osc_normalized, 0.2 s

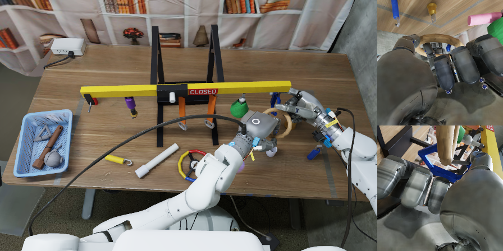R 509 -271 286, -5 100 0, -93 -5 35, 51, tips -60 -131 238, -60 -194 237, -27 -142 137, -6 -144 132, 16 -145 128. L 404 -266 246, 17 -49 -85, 95 -15 28, 8, tips -44 160 222, -43 176 223, -21 153 128, -1 156 123, 20 157 118. Camera 0 -1 1015, 50 1 -87, 2 -100 0

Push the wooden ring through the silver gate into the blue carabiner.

[0.000, 0.000, 0.000, 0.000, 0.000, 0.000, 0.27, 0.000, 0.000, 0.000, 0.000, 0.000, 0.000, 0.000, 0.000, 0.000, 0.000, 0.000, 0.000, 0.000, 0.000, 0.000, 0.028, 0.000, -0.013, 0.000, 0.000, 0.000, 1.00, 0.000, 0.000, 0.000, 0.000, 0.000, 0.000, 0.000, 0.000, 0.000, 0.000, 0.000, 0.000, 0.000, 0.000, 0.000]
